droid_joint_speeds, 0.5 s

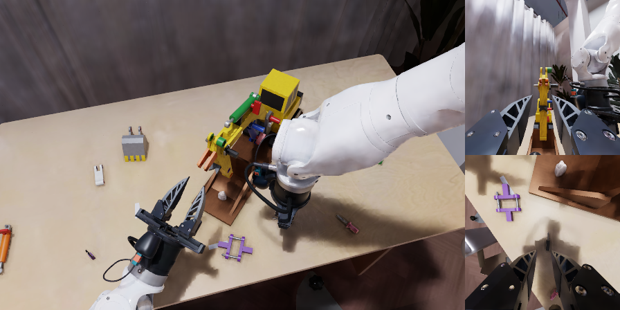R joints 28 -74 -65 -102 110 34 8, 370 -128 78, -4 4 -100, 88 -47 -5, 24. L joints 93 -46 -50 -98 -37 -43 -10, 404 62 204, 67 -65 37, -70 -71 1, 32. Camera 84 62 819, 52 -12 -84, -23 -97 0

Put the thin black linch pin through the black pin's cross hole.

[-0.07, -0.05, -0.01, 0.05, -0.05, -0.02, -0.04, 0.71, 0.06, -0.05, -0.09, 0.00, 0.01, 0.04, -0.07, 0.61]
